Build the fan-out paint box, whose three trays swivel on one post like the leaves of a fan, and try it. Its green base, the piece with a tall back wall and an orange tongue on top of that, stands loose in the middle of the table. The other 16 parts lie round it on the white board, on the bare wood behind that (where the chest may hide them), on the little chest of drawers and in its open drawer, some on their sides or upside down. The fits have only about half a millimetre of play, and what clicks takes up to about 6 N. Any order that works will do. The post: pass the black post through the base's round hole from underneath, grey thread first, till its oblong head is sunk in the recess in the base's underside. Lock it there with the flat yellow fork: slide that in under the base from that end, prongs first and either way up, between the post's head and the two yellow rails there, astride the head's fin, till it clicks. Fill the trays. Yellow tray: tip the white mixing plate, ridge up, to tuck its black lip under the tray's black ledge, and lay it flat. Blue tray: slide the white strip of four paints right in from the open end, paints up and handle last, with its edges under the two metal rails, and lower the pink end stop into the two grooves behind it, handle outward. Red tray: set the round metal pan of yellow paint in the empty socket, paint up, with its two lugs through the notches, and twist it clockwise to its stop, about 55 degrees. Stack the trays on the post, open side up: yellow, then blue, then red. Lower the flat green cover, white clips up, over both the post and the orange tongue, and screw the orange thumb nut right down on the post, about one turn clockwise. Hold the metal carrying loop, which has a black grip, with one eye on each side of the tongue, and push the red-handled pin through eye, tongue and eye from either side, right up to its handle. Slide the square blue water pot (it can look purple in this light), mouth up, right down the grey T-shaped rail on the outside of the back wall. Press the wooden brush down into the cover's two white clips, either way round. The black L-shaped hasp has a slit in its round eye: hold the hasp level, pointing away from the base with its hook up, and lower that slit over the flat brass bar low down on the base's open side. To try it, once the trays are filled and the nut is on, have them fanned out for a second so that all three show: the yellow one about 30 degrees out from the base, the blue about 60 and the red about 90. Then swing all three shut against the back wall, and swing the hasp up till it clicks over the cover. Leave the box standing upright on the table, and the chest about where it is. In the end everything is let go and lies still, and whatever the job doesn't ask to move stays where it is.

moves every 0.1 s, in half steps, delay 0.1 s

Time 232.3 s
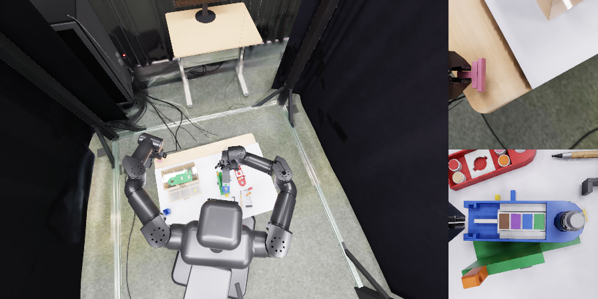C567 R506798334501600499400501500000e575718298 L387814359499600499403499526007e396715298

R515494493496496498500 L526482499500498498494
R517496492496496496500 L526482499
R515496493496496496500 L524482496
R515494493494494495500 L526480499
R515494493494496497500 L526480499500498498494
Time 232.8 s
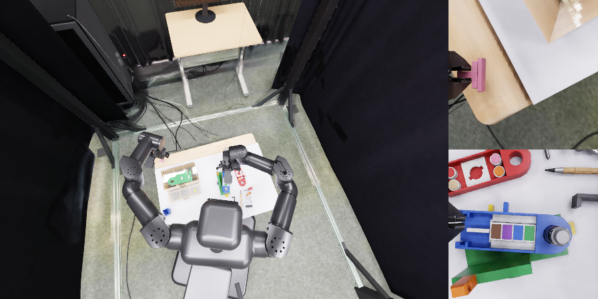C567 R509797331504600494400503495000e575717298 L393810358500600499403500525007e394713297

R515496493496496498500 L526482499
R517498494496496496500 L524482496
R517500492496496496500 L524482496
R517500492496496498500 L526482499502498500494
R517502492494494497500 L526482499
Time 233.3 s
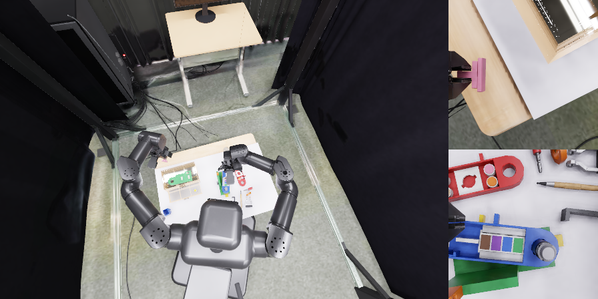C567 R512797327506599490401505491000e576716298 L399806357499600499403500523007e393711297

R515502491494494495500 L526482497e500482502
R515502493494496495500 L524482496e502478502
R515502491494496497500 L518482498
R517502492496496498500 L522484498500498500494
R517502492496496496500 L524484496
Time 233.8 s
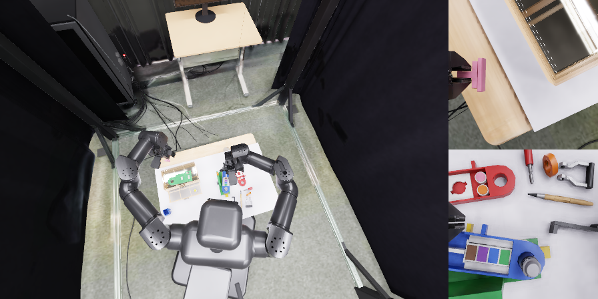C567 R516798324509598485401507485000e576717297 L406802356500600499402500522007e392708296

R515502489494496495500 L524482496
R515502491494496497500 L524482496
R515502491494496497500 L524482498
R517504492494496497500 L524482498500498500494
R517504490494494497500 L526482497
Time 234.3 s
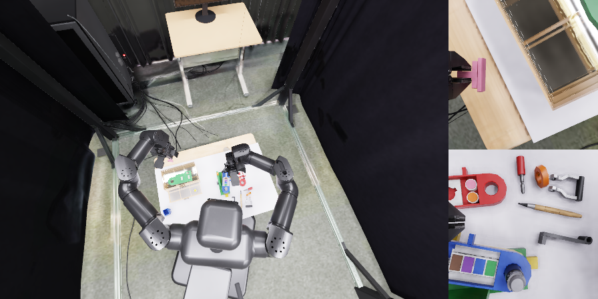C567 R519799321512597480402508480000e576717297 L412797355500600499402500521007e392707296

R517504490494496497500 L526484497e500480500
R515504489494496497500 L524484496e500480500
R517504490494496497500 L520484498502498502494
R515504489494496497500 L524484498
R515506489494496495500 L524484496
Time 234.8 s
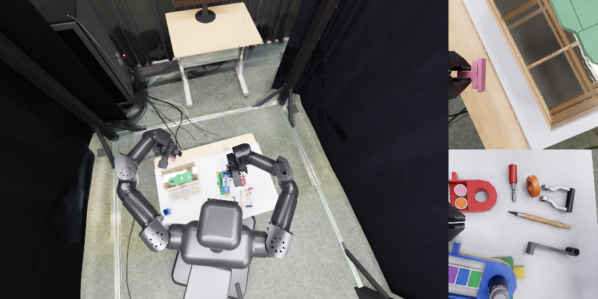C567 R523799318514596475403508475000e576717297 L419793354500600499402500520007e392704296

R517506490492496495500 L522484496
R515504487492496497500 L524486496
R515504489494496497500 L524486496500498500494
R515504489494496497500 L526484497
R517504490494496497500 L524484498
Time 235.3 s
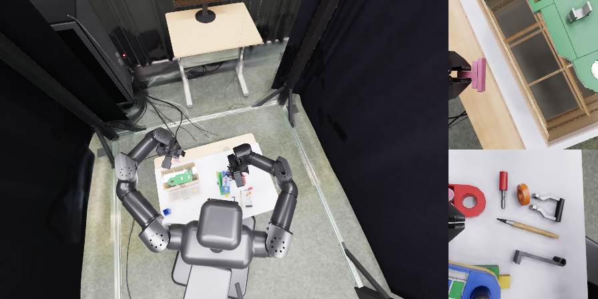C567 R526800314518594470405509470000e576718297 L425790352500600499402500518007e392702296

R515504487494496497500 L526490497500498500494
R515506487494496497500 L528496497
R517506490492496497500 L529500495
R517504490492496497500 L529498495
R515504489494496499500 L531498495502498500494
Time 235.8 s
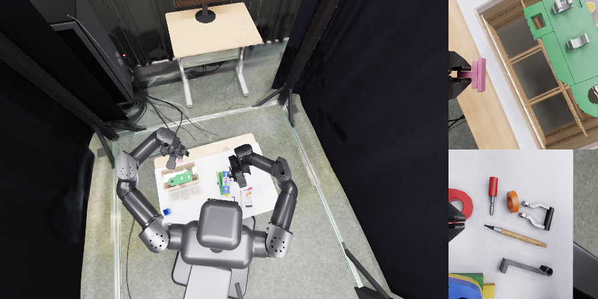C567 R530801311521591465406508466000e576719297 L432788351500600499401500517007e393701297

R515504487494496499500 L530498497
R515504487494496497500e494490503 L529498495
R517504490494496497500e491490505 L529498495
R517502494494494497500 L531498495500498500494
R517502494494496497500 L531498495
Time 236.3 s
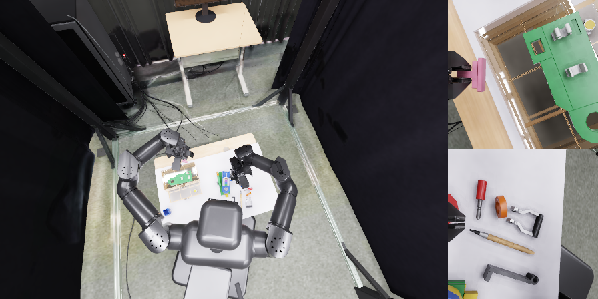C567 R533802307523589460408506461000e575719297 L439788350500600500401500515007e394701298

R515502491494496497500 L529500495
R515504489494496497500 L529500495
R515504487492496497500 L529500495500498500494
R515504487492496497500 L531500495
R515506489494496497500 L529500495e506512505
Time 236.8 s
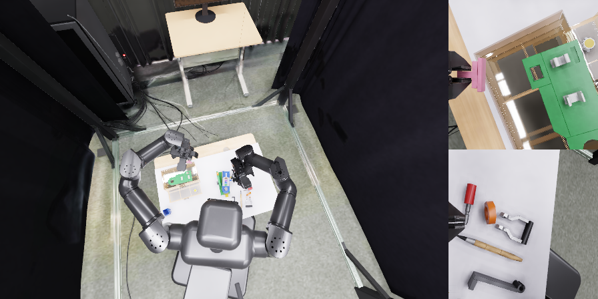C567 R537803304526586456410505457000e575719297 L446788349500600500401500514007e396701299

R515506489494496499500 L529500495e504512504
R509504493 L520500498
R509502495496498498500e494492503 L518500498502498498494
R511502493496498498500e491492505 L520500498
R512500497496498498500 L523500494
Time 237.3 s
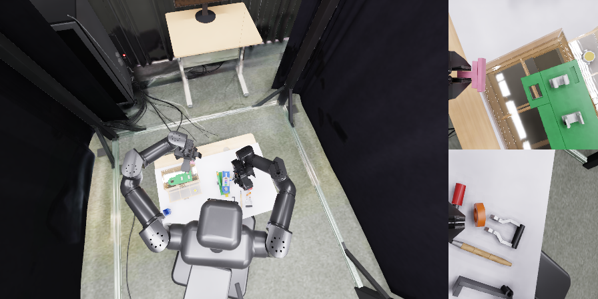C567 R539804301528583452411503454000e574720297 L451788347500600500401500513007e397702300

R512500497496498500500 L520500498
R510500497498498500500 L518500498
R508502497498498498500 L516500498
R509502495496498498500 L516500498500498500494
R507502495 L516498500
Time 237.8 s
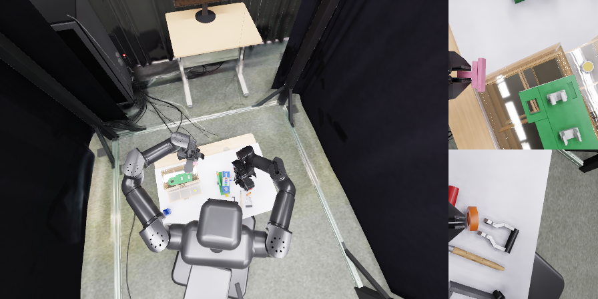C567 R541804300529582450412502452000e574720298 L456788347500600500401500512007e399703301

R506502497498498500500 L514498499
R506502499 L512500499
R508502499498498498500 L510500499
R506502499 L510500499
R504502498 L510500499
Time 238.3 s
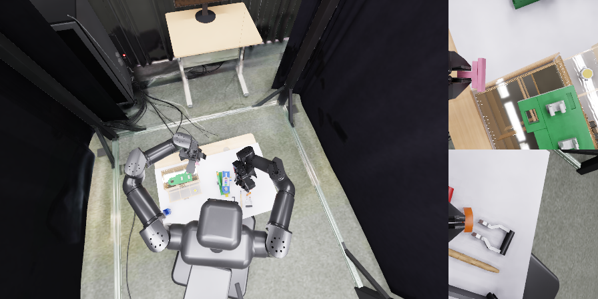C567 R542804299530581449413501450000e573721298 L458788346500600500401500512007e400703301

R504502498498500500500 L508500499
R506502499 L508498501
R506502499 L508498501
R504500500 L508498501
R504500500500498498500 L506500501
